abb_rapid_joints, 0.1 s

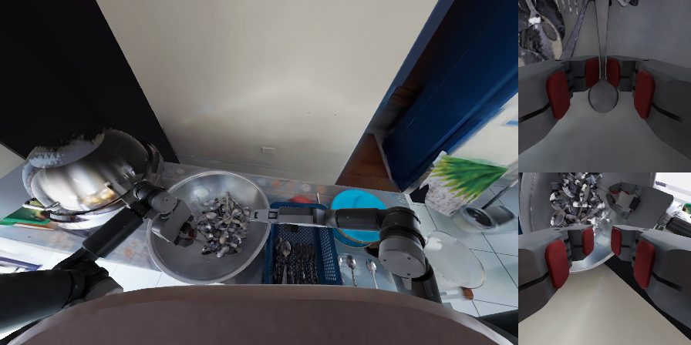R joints -99 105 -146 132 -2 -89 43, 361 9 292, 31 72 -62, -19 68 70, 31. L joints -106 -93 121 -73 -9 88 78, 375 334 17, -2 -6 -100, -94 35 0, 15. Torso joints 227. Base. Head 0 50. Camera 78 0 892, 63 0 -77, 0 -100 0
T_ROB_R: MoveAbsJ [-99.2,105.0,-145.8,132.0,-1.6,-88.8,42.6], vmax, fine, tool0;
T_ROB_R: g_MoveTo 31.0;
T_ROB_L: MoveAbsJ [-105.8,-92.9,120.9,-73.4,-9.5,88.0,78.3], vmax, fine, tool0;
T_ROB_L: g_MoveTo 15.0;
Set_torso [227.1];
Set_base [0.0,0.0,0.0];
Set_head [0.0,50.3];

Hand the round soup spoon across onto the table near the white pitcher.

T_ROB_R: g_MoveTo 33.8;
T_ROB_L: MoveAbsJ [-106.0,-92.9,120.9,-73.0,-9.5,87.7,78.3], vmax, fine, tool0;
T_ROB_L: g_MoveTo 7.4;
